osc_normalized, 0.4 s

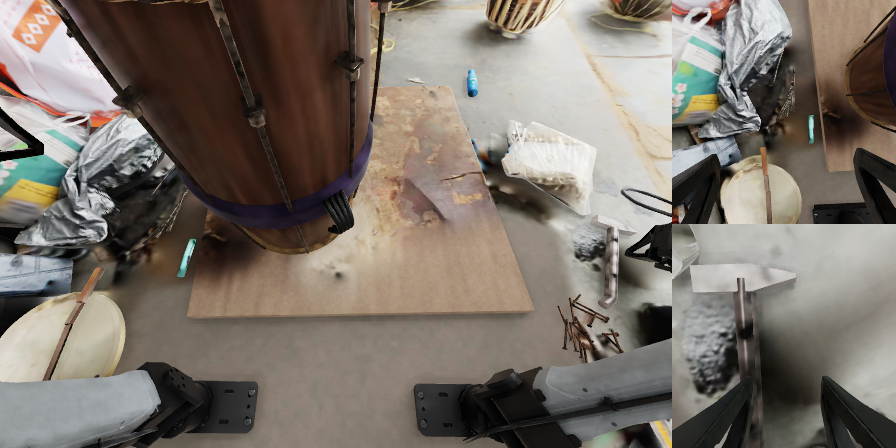R 255 -607 47, 24 -7 -97, -44 -90 -5, 52. L 270 392 324, 46 1 -89, -1 -100 -2, 98. Camera 57 1 550, 46 0 -89, 1 -100 0

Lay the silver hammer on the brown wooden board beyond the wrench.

[0.110, 0.039, -0.161, -0.002, 0.002, 0.009, -0.05, 0.000, 0.000, 0.000, 0.000, 0.000, 0.000, -1.00]
